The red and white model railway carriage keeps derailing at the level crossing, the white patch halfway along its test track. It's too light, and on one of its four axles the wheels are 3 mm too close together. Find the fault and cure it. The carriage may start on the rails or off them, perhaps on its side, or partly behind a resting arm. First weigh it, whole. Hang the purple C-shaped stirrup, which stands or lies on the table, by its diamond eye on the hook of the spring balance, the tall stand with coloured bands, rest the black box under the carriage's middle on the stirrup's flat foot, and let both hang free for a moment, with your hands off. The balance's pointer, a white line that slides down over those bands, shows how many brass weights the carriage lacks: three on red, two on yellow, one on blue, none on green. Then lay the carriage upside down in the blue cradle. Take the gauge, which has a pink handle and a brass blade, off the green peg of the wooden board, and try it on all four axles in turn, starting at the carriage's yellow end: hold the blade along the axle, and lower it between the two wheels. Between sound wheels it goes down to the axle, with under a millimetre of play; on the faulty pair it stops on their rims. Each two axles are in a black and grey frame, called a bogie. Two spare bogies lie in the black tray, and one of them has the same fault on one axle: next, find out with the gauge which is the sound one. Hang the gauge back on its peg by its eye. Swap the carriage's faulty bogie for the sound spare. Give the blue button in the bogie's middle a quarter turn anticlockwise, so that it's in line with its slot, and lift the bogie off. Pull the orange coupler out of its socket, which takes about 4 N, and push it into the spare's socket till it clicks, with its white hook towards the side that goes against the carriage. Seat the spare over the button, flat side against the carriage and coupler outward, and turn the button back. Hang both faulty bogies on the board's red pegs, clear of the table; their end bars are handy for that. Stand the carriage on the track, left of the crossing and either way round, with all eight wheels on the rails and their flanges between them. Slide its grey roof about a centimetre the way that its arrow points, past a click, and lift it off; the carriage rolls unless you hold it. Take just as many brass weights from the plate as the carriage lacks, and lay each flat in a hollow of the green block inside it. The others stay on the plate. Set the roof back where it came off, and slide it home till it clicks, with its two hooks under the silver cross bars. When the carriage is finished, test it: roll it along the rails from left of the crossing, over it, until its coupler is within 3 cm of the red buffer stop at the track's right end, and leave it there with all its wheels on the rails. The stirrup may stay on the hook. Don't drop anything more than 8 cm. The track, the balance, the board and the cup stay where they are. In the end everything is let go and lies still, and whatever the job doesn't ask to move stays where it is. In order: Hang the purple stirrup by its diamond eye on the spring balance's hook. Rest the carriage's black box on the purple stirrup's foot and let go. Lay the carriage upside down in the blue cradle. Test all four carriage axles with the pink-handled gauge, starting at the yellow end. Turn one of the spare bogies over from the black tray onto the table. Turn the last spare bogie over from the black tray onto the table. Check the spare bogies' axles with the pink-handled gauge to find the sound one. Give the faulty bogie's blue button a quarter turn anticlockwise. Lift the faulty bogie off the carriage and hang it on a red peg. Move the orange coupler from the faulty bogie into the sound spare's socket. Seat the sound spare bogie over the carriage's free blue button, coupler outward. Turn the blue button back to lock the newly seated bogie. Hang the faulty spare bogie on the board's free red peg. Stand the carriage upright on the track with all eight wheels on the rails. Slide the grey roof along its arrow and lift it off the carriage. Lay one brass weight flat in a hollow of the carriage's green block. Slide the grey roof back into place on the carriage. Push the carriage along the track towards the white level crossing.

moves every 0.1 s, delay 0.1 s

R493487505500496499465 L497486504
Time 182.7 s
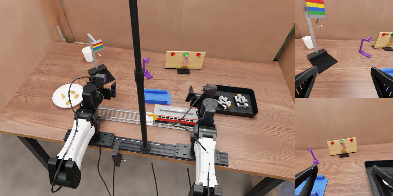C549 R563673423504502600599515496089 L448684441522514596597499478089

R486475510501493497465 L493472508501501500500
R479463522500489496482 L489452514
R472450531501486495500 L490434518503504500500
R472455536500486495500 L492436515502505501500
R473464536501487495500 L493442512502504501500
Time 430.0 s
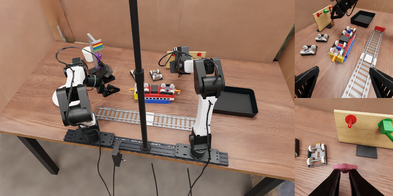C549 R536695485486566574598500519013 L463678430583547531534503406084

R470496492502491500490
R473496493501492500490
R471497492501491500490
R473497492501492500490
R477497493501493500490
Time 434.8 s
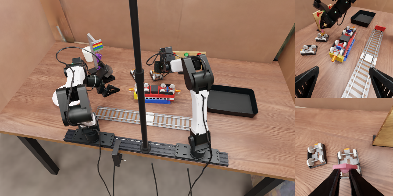C549 R514702491471566569596521521013 L463678430582547531534503406084

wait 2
R500503500
R501506500499500499490
R502509500
R502510500498499499490
R503509500
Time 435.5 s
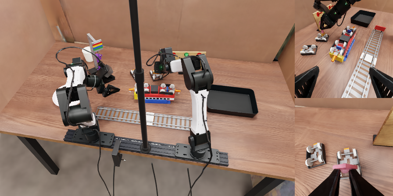C549 R514704492471567569596521520013 L463678430582547531534503406084

R502505500
R500502500
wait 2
R501502499
R502502500500497497490
R502502500501496495490
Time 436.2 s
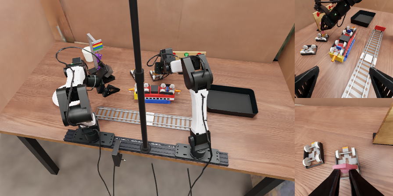C549 R515705492471567568596521521013 L463678430582547531534503406084

R503502500502495494490
R501502499502493492490
R500502499503491491490
R499502498503490490490
R499502498503489490490
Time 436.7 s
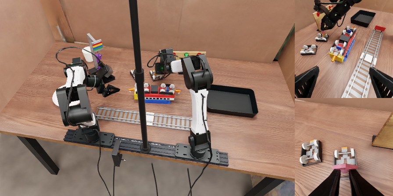C549 R515705492471567568595513528013 L463678430582547531534503406084

R499504498502490491490
R498505498502491492490
R498507499501493494490
R498507498500494496490
R499505499500495497490
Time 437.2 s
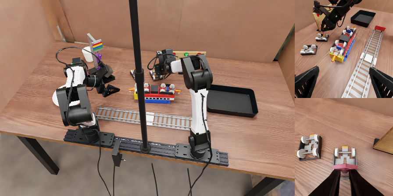C549 R514707492469568566593506537013 L463678430582547531534503406084

R499501499501497498490
hold
hold
hold
hold
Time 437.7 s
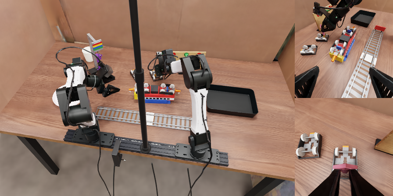C549 R514707492469568566592504539013 L463678430582547531534503406084

R496503497499500497490
R492506496497502496490
R494507497497504495490
R493505500498505495490
R498502502499505496490
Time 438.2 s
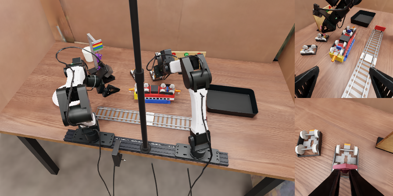C549 R513709491471571565592501539013 L463678430582547531534503406084

R503501504500504498490
R502487502502504499490
R499474501504503500490
R499470501504503500490
R499467501505503500490
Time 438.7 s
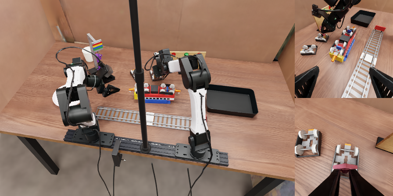C549 R513709491474572564593500538013 L463678430582547531534503406084

R499460501506503501490
R499456501507503501490
R495469509507500497490
R492482516506498493490
R493492514504498492490
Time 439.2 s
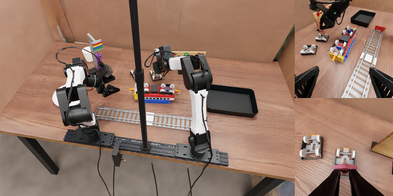C549 R512699493474568568592497538013 L463678430582547531534503406084

R494502514503497490490
R495507513503497490490
R495503514504497490490
R495500513504498491490
R495497511504498492490
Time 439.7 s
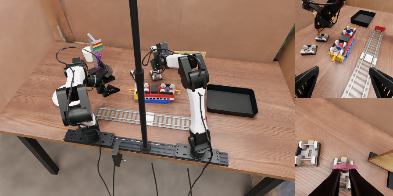C549 R510700498476568570590488542013 L463678430582547531534503406084

R496498508503499494490
R497503505502500495490
R497506505501500496490
R496508505501500496490
R496506505502500496490
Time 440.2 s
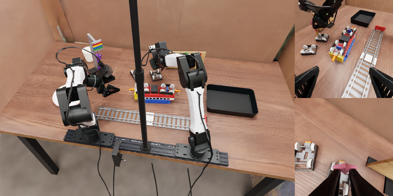C549 R510702501478567571588482544013 L463678430582547531534503406084

R496502503502500497490
R497499502
R497498502
R497498502
R497498502
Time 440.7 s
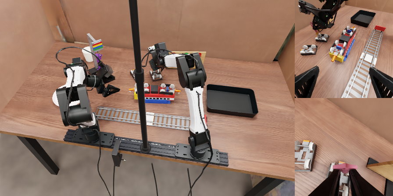C549 R509702502479567571587481545013 L463678430582547531534503406084

R497499501
hold
hold
hold
hold
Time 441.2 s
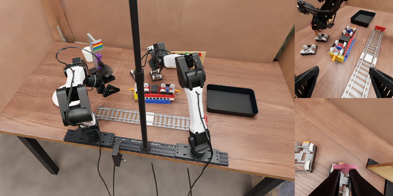C549 R509702502480567572587479544013 L463678430582547531534503406084

hold
hold
R500503500500504501490
R501506500500507500490
R501509500499510501490
R501511499499508501490
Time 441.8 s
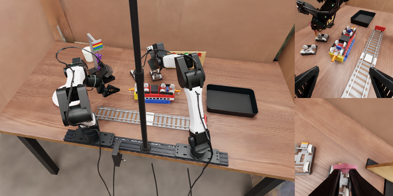C549 R508703503483566573589478541013 L463678430582547531534503406084

R501510500499506501490
R503506500499504501490
R503505499499503501490
R502503499
R501502499
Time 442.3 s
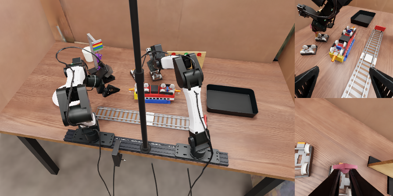C549 R508705503486566573590478537013 L463678430582547531534503406084

R501503498
R501503498
R501503498
R501503498
R500503498
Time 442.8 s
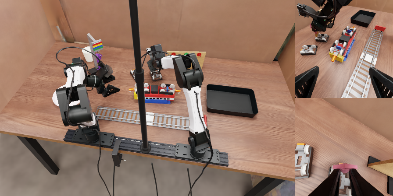C549 R508705503486566574591479536013 L463678430582547531534503406084

R501503498
R500503498
R501503498
R501503498
R501503498
R501503498
R501503498
R500502498
hold
